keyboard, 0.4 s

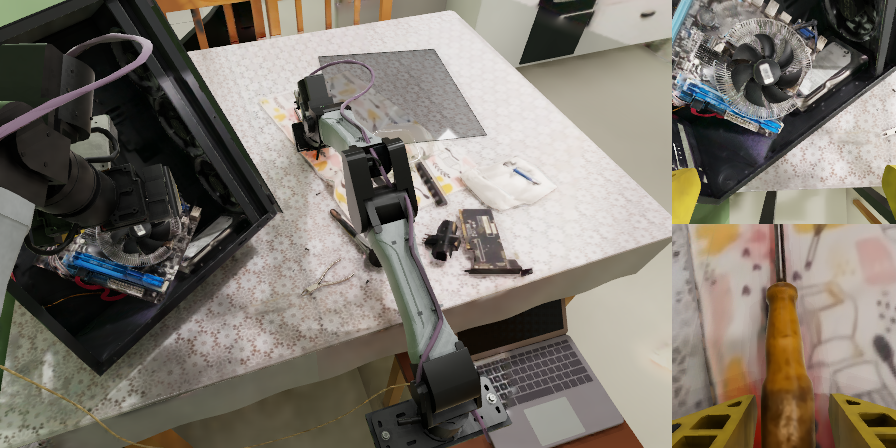R -64 703 821, -20 74 64, 95 0 30, 37. L -264 404 335, -13 87 47, 95 -2 30, 94. Camera 719, 0 78 62, 100 1 0

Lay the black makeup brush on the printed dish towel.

R> d22 r39 s55 k2 q3 l1
